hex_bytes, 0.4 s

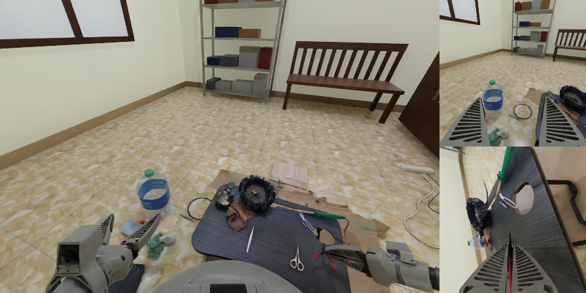R 404 665 329, -62 56 54, 36 82 -44, 7. L -230 433 302, 0 34 94, 100 -3 1, 119. Base. Camera 727, 0 55 84, 100 -1 0

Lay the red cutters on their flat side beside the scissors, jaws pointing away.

78A91C84482781785CFE2800800800800800800024800800800
